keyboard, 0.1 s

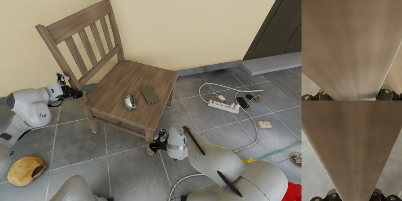R 13 954 467, -75 53 40, 47 1 88, 34. L -416 644 647, 43 53 74, 88 -4 -48, 57. Camera 1146, 2 75 66, 100 -2 0

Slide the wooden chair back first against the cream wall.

R> a4 x34 L> a3 w2 x43
